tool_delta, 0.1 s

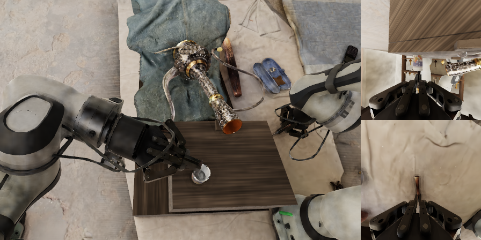R 455 865 321, -18 98 -10, 44 0 -90, 7. L 72 492 107, 94 14 -32, 32 4 95, 6. Camera 885, 8 92 37, 100 -9 0

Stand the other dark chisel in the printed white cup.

R488498439500505490493 L500500500500500500494
